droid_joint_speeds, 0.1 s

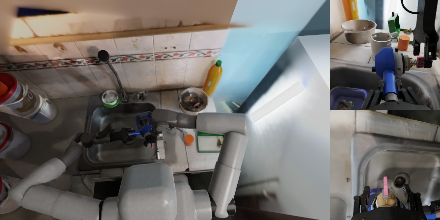R joints 109 23 -110 -102 12 -28 59, 308 24 280, -14 24 -96, -16 95 26, 65. L joints -93 73 125 -101 -77 -17 -48, 381 129 280, 16 -96 -25, -98 -20 10, 24. Camera 42 -45 1238, 45 -2 -89, -8 -100 -2

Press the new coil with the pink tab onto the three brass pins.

[0.12, 0.07, 0.05, -0.02, 0.12, -0.03, 0.10, 0.01, 0.00, 0.00, 0.00, 0.00, 0.00, 0.00, 0.00, 1.00]
